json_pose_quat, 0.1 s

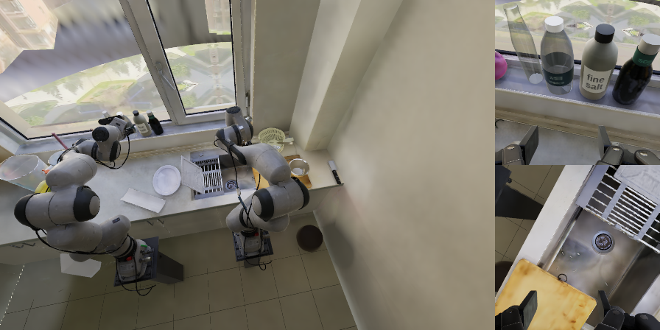R 374 -350 340, 0 -1 -100, 86 51 -1, 67. L 624 313 396, 71 12 -69, 17 -98 1, 66. Camera -376 -274 1322, 56 -10 -82, -18 -98 0
{"right": {"position": [0.374, -0.350, 0.340], "rotation": [0.000, 0.497, 0.868, -0.004], "gripper": 0.067}, "left": {"position": [0.624, 0.313, 0.396], "rotation": [0.029, -0.917, -0.082, -0.390], "gripper": 0.066}}

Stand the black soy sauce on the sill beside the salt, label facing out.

{"right": {"rotation": [0.000, 0.497, 0.868, -0.005], "gripper": 0.066}, "left": {"position": [0.619, 0.309, 0.400], "rotation": [0.031, -0.917, -0.075, -0.391]}}
